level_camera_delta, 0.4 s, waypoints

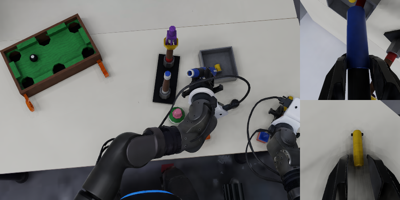R 386 933 226, 37 64 68, 87 1 -49, 20. L 138 835 301, 13 53 84, -78 58 -25, 28. Camera 946, 0 96 26, 100 0 0

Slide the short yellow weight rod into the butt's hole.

R502502500499500500480 L499500499500500500472
